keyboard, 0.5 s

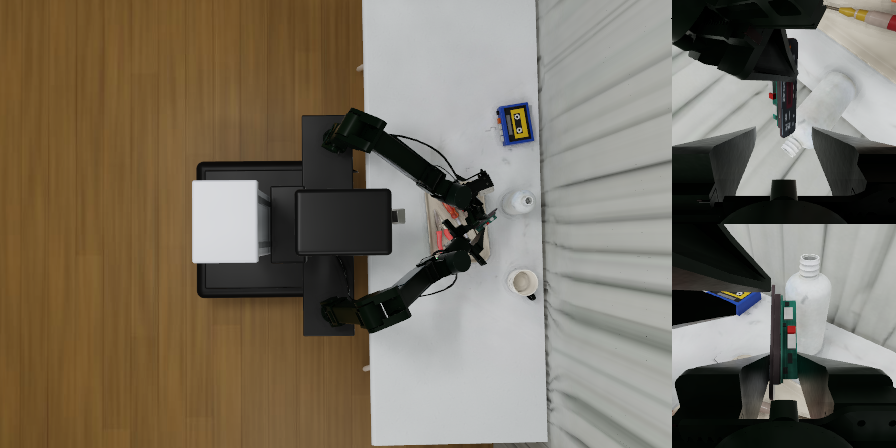R 435 1868 38, 67 41 62, 67 4 -74, 22. L 432 1821 81, 77 57 -28, -19 63 75, 52. Camera 2009, 1 100 2, 100 -1 0

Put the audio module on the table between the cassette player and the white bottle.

R> x15 L> d13 f15 s11 k1 x1
